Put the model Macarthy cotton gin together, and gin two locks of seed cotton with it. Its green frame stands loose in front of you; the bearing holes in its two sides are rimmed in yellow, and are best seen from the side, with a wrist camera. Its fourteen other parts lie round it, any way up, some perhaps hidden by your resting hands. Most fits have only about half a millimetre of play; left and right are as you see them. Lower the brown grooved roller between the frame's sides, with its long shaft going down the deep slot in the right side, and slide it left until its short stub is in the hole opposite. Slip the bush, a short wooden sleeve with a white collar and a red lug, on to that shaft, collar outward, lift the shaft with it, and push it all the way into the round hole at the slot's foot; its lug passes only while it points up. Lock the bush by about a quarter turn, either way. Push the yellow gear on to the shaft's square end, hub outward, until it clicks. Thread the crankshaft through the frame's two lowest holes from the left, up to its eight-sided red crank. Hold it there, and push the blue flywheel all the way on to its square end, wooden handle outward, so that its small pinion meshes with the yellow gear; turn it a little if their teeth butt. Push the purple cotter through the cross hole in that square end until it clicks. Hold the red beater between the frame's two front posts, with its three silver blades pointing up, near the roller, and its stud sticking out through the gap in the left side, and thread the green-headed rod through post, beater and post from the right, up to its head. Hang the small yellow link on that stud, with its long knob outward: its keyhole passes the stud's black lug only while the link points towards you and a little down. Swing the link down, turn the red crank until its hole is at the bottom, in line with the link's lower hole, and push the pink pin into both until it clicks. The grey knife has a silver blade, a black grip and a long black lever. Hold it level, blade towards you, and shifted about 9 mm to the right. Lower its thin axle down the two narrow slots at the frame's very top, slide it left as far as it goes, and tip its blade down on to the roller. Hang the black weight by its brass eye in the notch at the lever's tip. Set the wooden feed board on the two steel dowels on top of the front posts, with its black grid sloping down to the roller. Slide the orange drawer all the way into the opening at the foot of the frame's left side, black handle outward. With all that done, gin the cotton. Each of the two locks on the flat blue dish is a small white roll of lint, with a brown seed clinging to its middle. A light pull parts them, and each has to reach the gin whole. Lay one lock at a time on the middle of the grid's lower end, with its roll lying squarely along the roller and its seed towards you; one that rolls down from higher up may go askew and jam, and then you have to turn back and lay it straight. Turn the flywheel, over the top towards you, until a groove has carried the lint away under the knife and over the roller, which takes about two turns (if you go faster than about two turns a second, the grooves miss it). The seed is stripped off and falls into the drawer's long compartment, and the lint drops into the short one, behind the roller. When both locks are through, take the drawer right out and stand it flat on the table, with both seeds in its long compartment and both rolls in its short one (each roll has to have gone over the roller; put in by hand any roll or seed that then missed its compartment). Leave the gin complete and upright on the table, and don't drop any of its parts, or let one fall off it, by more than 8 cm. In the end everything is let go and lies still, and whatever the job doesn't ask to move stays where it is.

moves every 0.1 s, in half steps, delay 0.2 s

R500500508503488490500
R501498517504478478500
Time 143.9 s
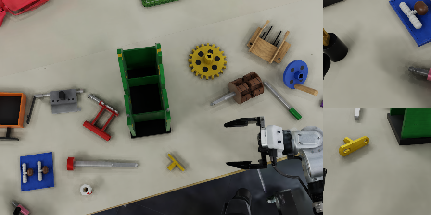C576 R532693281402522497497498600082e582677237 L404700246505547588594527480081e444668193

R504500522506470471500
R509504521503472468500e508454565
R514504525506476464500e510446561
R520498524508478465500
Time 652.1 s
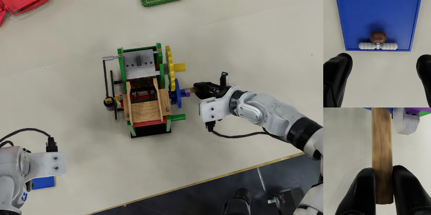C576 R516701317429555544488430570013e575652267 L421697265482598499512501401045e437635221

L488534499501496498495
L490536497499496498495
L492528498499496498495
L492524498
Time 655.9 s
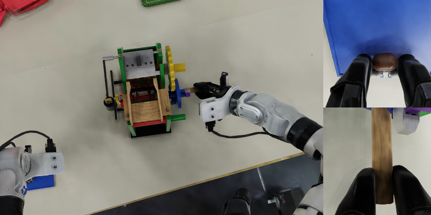C576 R516701317429555544488430570013e575652267 L417708265483599498514501401018e437641227

L503454505
L503478503
L503494503
L500494506
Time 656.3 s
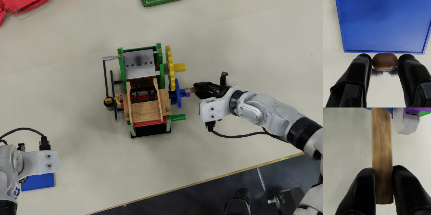C576 R516701317429555544488430570013e575652267 L417701265484599498515501401018e437638225

L500494506
L500494506
L498496506
hold
hold
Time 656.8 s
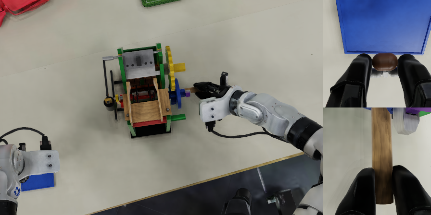C576 R516701317429555544488430570013e575652267 L417700265484599498515501401018e437638224

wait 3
L504486516504516499500
L508470531509532498500
L511460543511542497500
L511460541511544499500
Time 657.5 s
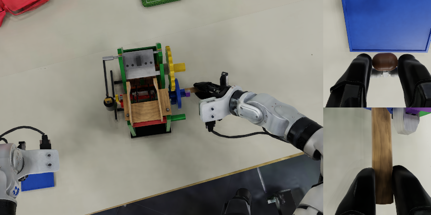C576 R516701317429555544488430570013e575652267 L417698268484599502506504400018e437637225

L514460537511546499500
L516460532508546500500
L517460528508546500500
L518460524508546502500
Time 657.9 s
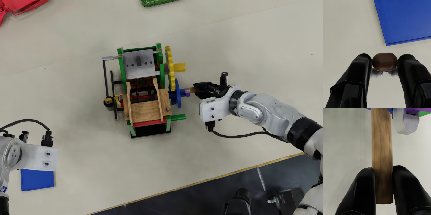C576 R516701317429555544488430570013e575652267 L419690275486598512480509403018e438635226

L522458519508546502500
L526458518505546504500
L531458515505546504500
L533458516507546506500
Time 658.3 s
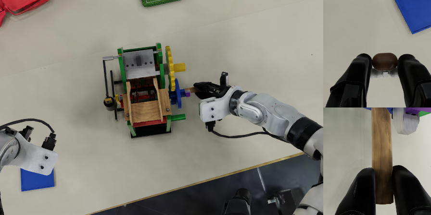C576 R516701317429555544488430570013e575652267 L423683279488597520454513412018e439633228

L539456515507546506500
L543456517508546509500
L555454518507546510500
L563452520509546511500
